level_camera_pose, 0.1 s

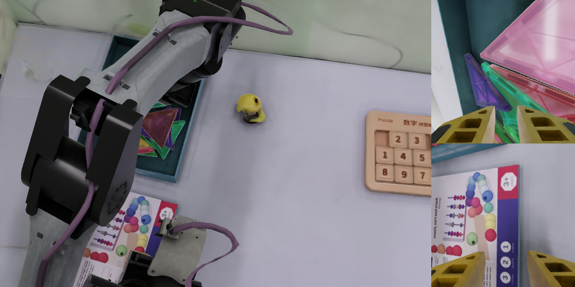R -82 758 108, -16 82 55, 92 32 -22, 33. L -121 780 394, -57 81 16, 79 59 -18, 17. Camera 817, 0 94 35, 100 0 0
R480690277484582555592532478033 L470695349443581516579559482017

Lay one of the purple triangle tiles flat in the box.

R480689277484582555592532478034 L469697348443581516579559482016
